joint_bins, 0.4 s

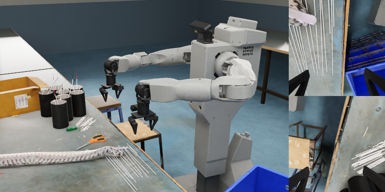R joints -73 -46 69 93 16 -25 99, 622 -188 156, 1 0 -100, 94 33 1, 89. L joints 99 60 -102 -97 8 43 83, 596 305 156, 0 0 -100, -99 -13 0, 89. Torso joints -393. Base. Camera 1116 1698 878, -33 -88 -34, -94 35 0

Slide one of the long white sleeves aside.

128 128 128 128 128 128 128 253 128 128 128 128 128 128 128 253 128 143 126 128
